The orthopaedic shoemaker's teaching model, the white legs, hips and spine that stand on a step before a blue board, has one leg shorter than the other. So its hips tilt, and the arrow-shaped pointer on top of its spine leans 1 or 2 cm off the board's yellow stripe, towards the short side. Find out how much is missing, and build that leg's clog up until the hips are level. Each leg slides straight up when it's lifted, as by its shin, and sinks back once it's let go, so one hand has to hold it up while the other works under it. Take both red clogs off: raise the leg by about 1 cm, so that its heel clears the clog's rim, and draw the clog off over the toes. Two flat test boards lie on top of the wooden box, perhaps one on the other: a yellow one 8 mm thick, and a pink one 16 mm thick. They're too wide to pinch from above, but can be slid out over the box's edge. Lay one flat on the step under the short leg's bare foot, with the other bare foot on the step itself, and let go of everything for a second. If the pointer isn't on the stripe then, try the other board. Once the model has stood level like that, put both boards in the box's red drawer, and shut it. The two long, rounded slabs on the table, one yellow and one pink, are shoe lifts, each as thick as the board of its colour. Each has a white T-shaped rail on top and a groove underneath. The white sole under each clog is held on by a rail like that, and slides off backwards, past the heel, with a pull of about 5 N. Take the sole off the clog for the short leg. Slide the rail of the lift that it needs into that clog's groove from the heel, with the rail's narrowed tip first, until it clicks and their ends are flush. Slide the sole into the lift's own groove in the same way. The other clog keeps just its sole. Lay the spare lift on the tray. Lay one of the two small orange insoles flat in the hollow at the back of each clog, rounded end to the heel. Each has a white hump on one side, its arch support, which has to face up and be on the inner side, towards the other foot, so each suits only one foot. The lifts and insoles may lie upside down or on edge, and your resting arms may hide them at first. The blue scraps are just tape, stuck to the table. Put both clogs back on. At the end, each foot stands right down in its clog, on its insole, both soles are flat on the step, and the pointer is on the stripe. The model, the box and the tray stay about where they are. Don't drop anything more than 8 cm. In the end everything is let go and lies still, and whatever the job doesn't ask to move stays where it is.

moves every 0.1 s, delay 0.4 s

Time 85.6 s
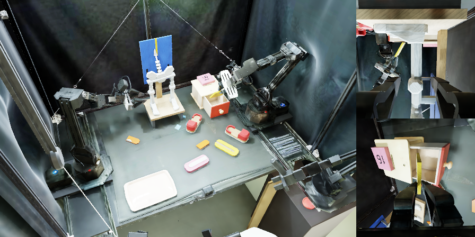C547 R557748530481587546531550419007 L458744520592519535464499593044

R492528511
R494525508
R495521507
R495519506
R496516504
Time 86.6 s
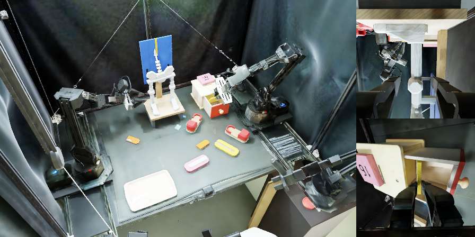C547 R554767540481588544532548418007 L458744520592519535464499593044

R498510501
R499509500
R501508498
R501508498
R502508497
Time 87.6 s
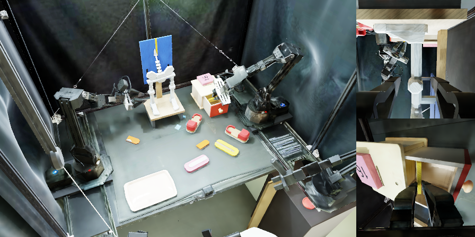C547 R552770542480587545533549419007 L458744520592519535464499593044

R502506498
R502506498
R502505498
R502505498
R502505498500501498514
R501505498499500498511
R501504498500500498505
R500502499
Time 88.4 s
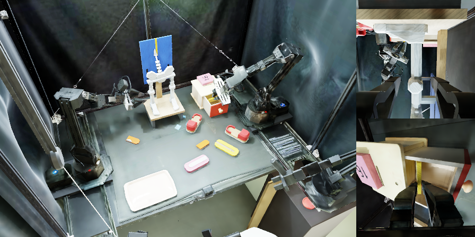C547 R552770542480587545533549419008 L458744520592519535464499593044

hold
hold
R498499499
hold
hold
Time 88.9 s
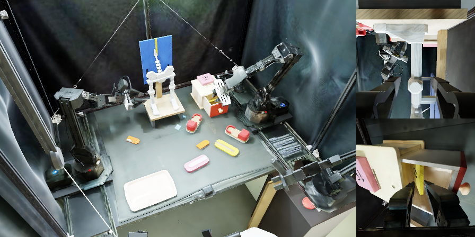C547 R553772541483588544532548418018 L458744520592519535464499593044

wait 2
R500496498
R500493496
R503484491
R503475486
R503468484500498501500
R500464482500497502500
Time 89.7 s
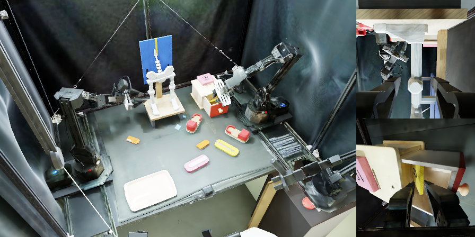C547 R554771541483588545533548419018 L458744520592519535464499593044

R487470490502495506500
R474478497505492509500
R463486505507490511500
R458492508508489512500
R464495508506491510500
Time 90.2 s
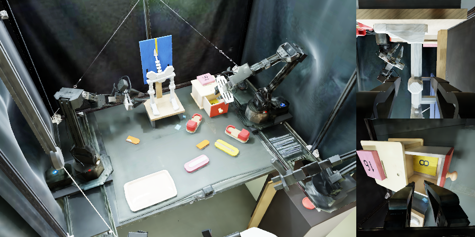C547 R554760535481587546534549420018 L458744520592519535464499593044

R465497511506491510495
R462499513507490510495
R468500511506491508500
R469503513506489507500
R466505514507486507500
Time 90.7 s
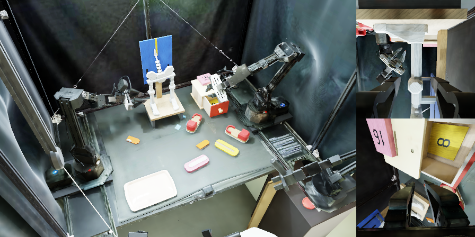C547 R539756537462578549537562431017 L458744520592519535464499593044

R474506513506489505500
R475506513505487503495
R471507514505483503495
R471505516503480502500
R474502516502478500500
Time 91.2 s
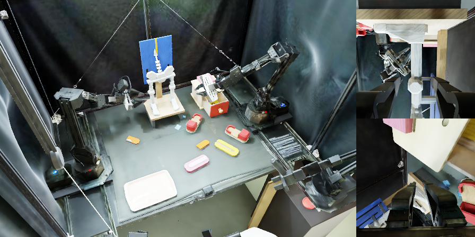C547 R523757542444568548539572443013 L458744520592519535464499593044

R478498516500478500500
R482495516499479499500
R489496516499479498494
R493495516500478498494
R498495516500479498500
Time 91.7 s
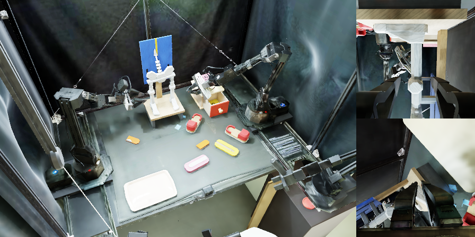C547 R512760546431565532551575458007 L458744520592519535464499593044

R501494517501480497500
R506493517502480495500
R509491518504481494500
R512490518505482492500
R514488519506483491500
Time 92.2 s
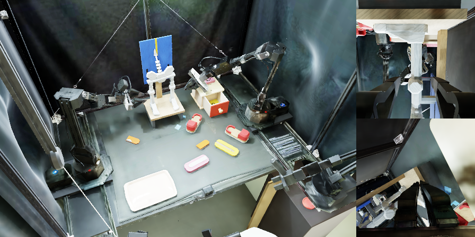C547 R509761551428569506566571477000 L458744520592519535464499593044

R516488518507484489500
R517488519507485488500
R518488519507486488500
R518489518506488490500
R514490514505491493500
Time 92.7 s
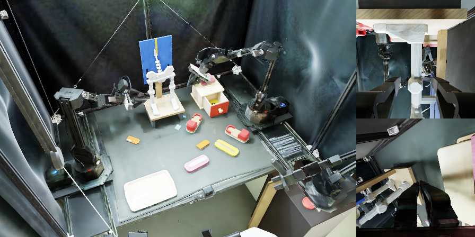C547 R514760556439578490579562502000 L458744520592519535464499593044

R511491512504493494500
R509491511504494495500
R509491511504495496500
R507491510504496497500
R506491510503497498500
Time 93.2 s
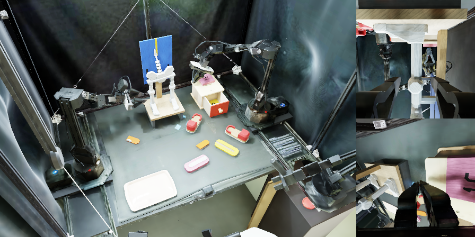C547 R523758562456589485586546523000 L458744520592519535464499593044

R506491510503497498500
R507492510503497497500
R504492508502497499500
R502492506
R500492505
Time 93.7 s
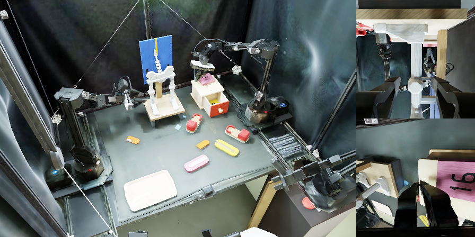C547 R526758564466593485587537532000 L458744520592519535464499593044

R499492505
R500492505
R500492505
R499493503
R499494502
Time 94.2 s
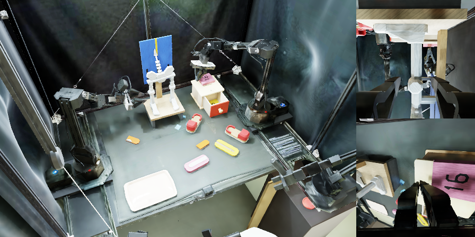C547 R528758565470594485587534536000 L458744520592519535464499593044

R500495501
R499496500
R500497500
hold
hold
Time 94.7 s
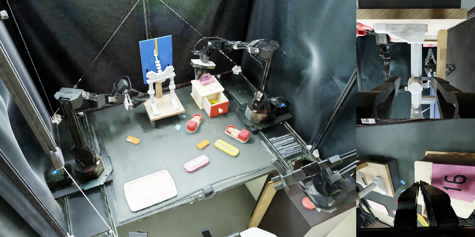C547 R528757566468594486587535535000 L458744520592519535464499593044

hold
hold
R500503500
R500505500
R500511500
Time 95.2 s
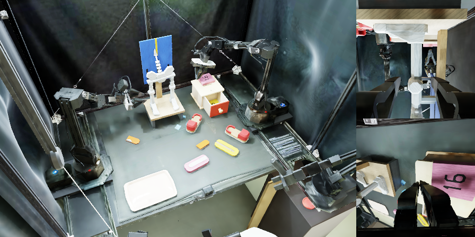C547 R528756567467594486587535535000 L458744520592519535464499593044

R500516499
R502522498
R502524498
R502521498
R502517498
R505513498
R507511499
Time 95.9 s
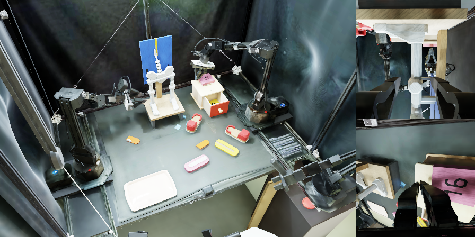C547 R527759567466593487586536536000 L458744520592519535464499593044

R512509502
R516508504
R520507505
R522506506
R523505507
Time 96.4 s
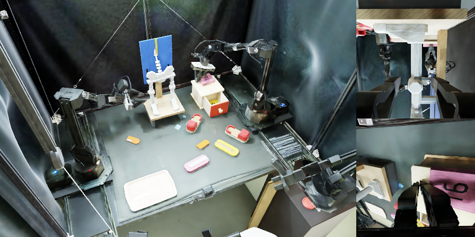C547 R528762567466593487586536536000 L458744520592519535464499593044

R524505506
R522505505
R521505504
R517505503
R512505501499501498500
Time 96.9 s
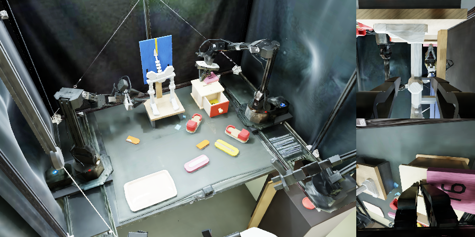C547 R535762571466593487586536536000 L458744520592519535464499593044

R507500499
R504495498
R505488498498500501500
R505481500498501503500
R513482503496501509500
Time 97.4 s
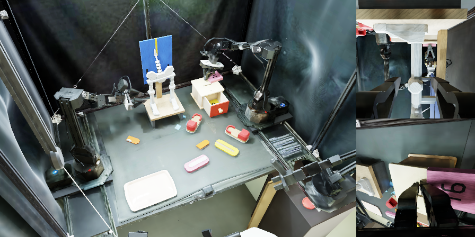C547 R541762573466593487586536536000 L458744520592519535464499593044

R520487505494500514500
R529494506491501517500
R532499505489501518500
R532500504488501519500
R531501502487501520500
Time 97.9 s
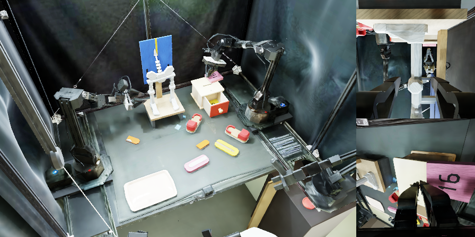C547 R544756573460590485583543536000 L458744520592519535464499593044

R531505502487501521514
R530507501487501521507
R528509502486501521505
R527509501486500521500
R517507499490500514500
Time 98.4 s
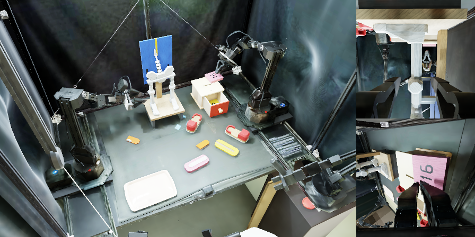C547 R557753577435572476566569530002 L458744520592519535464499593044

R514508499490500514511
R512510498490499516511
R510508499491499513506
R508508500491500514516
R505508500492499514516
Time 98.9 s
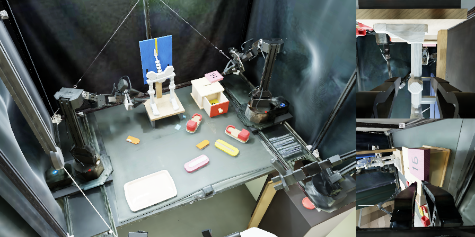C547 R568754579418548469544588520010 L458744520592519535464499593044

R505509500492500514509
R503505500494500510500
R500505499494500510510
R498506499494499512510
R497506498493499514505
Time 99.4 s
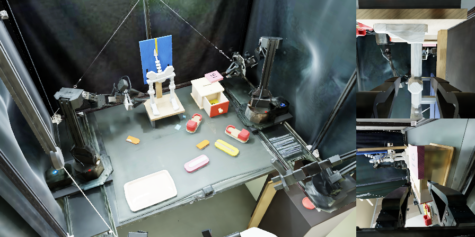C547 R571757579410527465525596511033 L458744520592519535464499593044

R497505498493499512500
R496504498494500510500
R497502497496500507500
R497501497497499504500
R498500497497499502500
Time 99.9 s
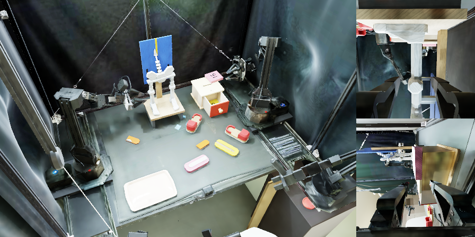C547 R571759580407510464509599505043 L458744520592519535464499593044

R498500496498499502500
R498500496498499502500
R498500496498499502500
R499500497
R498500497
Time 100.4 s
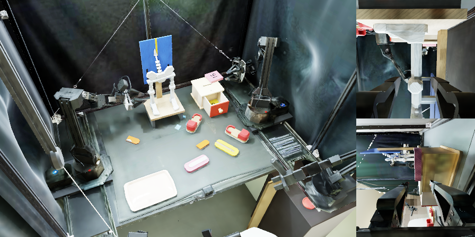C547 R571759580407504465503600503043 L458744520592519535464499593044

R499500497
R499501497
hold
hold
hold
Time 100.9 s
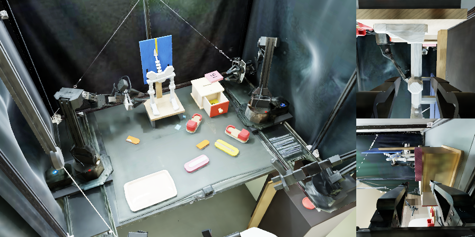C547 R570759580407502464502600502043 L458744520592519535464499593044

hold
R498500499
R495499499
R490499497
R487499497
R489498498
R491498498
R492497499
